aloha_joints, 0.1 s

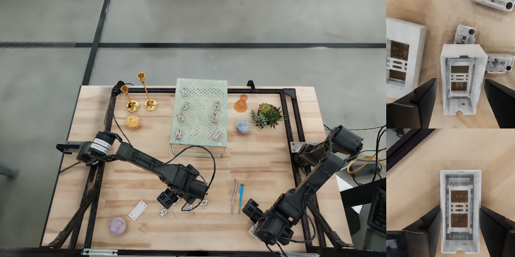R joints 51 100 56 -30 0 1, -272 -238 34, -21 19 -96, 64 77 1, 35. L joints -19 126 94 -61 0 22, -133 79 32, 1 3 -100, -75 66 1, 48. Camera -310 10 1022, 42 1 -91, 1 -100 -1
[-0.338, 2.197, 1.636, -1.056, 0.003, 0.391, 0.60, 0.895, 1.750, 0.984, -0.525, -0.005, 0.013, 0.44]

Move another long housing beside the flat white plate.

[-0.338, 2.201, 1.630, -1.047, 0.004, 0.384, 0.61, 0.895, 1.766, 0.965, -0.497, -0.004, 0.013, 0.00]
